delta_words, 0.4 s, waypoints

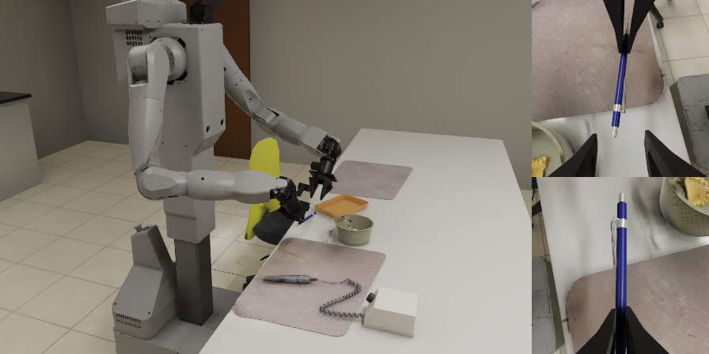R 132 765 1636, 36 78 51, 81 1 -58, 8. L 197 714 1739, -33 74 -58, -87 0 49, 37. Base. Camera 884, 0 34 94, 100 0 0

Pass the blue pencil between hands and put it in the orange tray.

R right 13 up 12 away 9 tipnear 1 ccw 6 tipright 1 close 6 L right 0 tipaway 0 open 2 B500500500
